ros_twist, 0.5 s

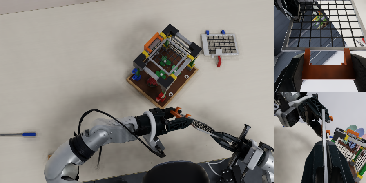R 180 -147 165, 48 86 19, 77 -51 38, 4. L 235 -71 170, 16 -95 -28, 58 32 -75, 56. Camera 81 62 938, 29 -2 -96, -8 -100 0

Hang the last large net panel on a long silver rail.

right_twist: {linear: {x: -0.002, y: 0.001, z: 0.002}, angular: {x: 0.01, y: 0.00, z: 0.01}}
right_gripper: {position: 0.000}
left_twist: {linear: {x: -0.001, y: 0.006, z: 0.004}, angular: {x: 0.00, y: 0.00, z: 0.01}}
left_gripper: {position: 0.073}
